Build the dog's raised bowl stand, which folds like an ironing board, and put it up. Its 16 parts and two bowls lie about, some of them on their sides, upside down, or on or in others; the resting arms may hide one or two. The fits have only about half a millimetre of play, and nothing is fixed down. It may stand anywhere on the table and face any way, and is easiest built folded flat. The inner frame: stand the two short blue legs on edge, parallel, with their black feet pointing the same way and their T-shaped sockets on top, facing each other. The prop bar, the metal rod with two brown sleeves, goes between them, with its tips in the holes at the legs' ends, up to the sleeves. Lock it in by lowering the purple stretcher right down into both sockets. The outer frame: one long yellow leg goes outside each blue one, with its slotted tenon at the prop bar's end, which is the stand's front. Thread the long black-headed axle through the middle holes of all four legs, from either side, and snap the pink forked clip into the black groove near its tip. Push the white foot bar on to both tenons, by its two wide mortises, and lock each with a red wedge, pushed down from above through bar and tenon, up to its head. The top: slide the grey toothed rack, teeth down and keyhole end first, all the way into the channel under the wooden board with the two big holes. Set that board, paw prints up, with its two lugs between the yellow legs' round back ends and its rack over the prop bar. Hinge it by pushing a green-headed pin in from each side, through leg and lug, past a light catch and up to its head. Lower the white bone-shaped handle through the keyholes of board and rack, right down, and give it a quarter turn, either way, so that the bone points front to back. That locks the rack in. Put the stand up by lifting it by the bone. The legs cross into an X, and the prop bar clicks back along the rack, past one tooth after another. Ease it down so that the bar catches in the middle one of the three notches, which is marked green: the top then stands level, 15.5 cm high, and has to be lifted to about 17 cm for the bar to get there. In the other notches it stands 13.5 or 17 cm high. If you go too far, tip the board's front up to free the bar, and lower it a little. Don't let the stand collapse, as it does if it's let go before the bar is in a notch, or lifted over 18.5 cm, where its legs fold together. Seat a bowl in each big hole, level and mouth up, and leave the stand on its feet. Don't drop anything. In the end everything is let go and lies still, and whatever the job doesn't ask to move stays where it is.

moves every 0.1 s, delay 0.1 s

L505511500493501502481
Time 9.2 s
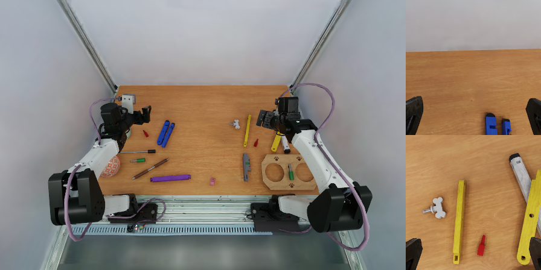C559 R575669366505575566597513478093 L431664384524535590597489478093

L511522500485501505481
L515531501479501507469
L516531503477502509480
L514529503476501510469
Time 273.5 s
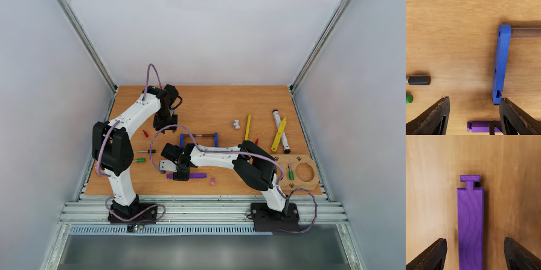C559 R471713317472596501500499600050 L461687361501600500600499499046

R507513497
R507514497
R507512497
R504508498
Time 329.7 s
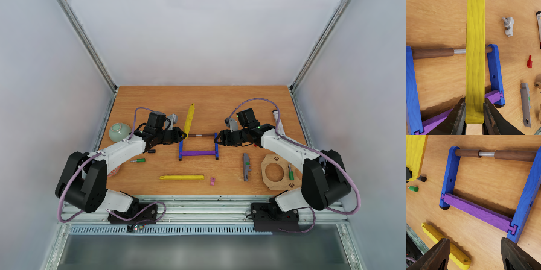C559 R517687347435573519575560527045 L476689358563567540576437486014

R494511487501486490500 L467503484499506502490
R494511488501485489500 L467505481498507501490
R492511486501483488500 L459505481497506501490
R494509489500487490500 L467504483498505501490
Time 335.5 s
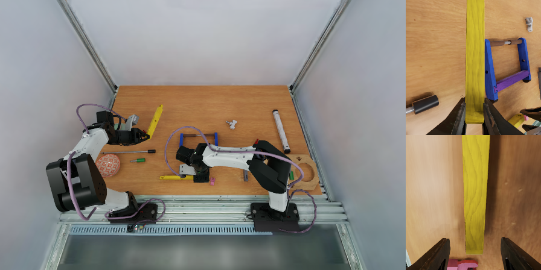C559 R499713313500600501500499600045 L438687355564567536576437482014

R505513500
R504510500
R505510499
R506510499
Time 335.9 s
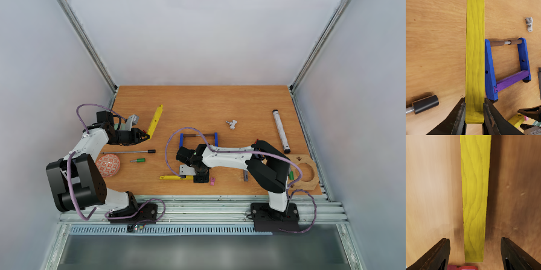C559 R498714313500600501500499600045 L438687355564567536576437482014

R506510499
R505508499
R502504501
R501502502
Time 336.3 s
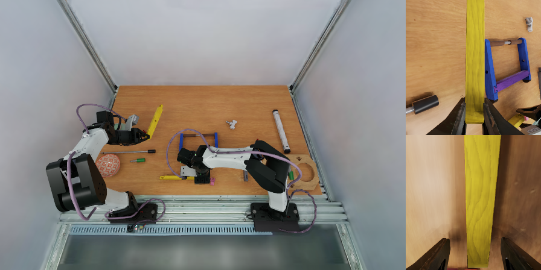C559 R500717312501600500500500600045 L438687355564567536576437482014

R501500502
hold
hold
hold
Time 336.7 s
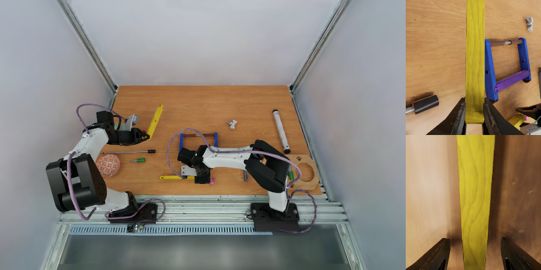C559 R500717313500600501500499600045 L438687355564568536576437482014

hold
R500499499501501500460
R500499499500501500460
R500499499500501500472
R500499499500501500488
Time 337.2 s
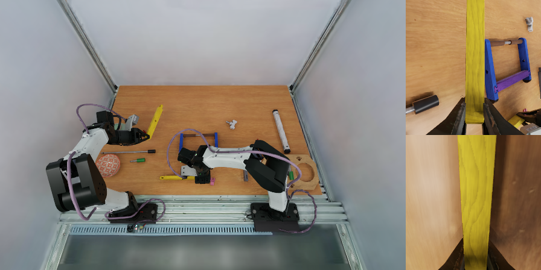C559 R500717313500600501500499600014 L438687355564568536576437482014

R500499499500501500487
R500499499500501500487
R500487499
R500475499
R506467504500505500490
R511458509501510501490
R513458514502517503490
